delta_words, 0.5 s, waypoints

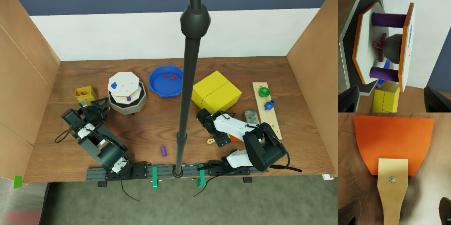R 277 948 362, 42 90 13, 33 -2 -94, 73. L -316 820 485, 45 22 87, 10 -97 20, 63. Camera 992, 0 88 47, 100 0 0

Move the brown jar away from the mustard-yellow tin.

R left 6 up 5 away 5 tipaway 1 tipleft 1 open 1 L left 48 down 1 near 32 tipaway 10 cw 9 tipleft 26 open 10
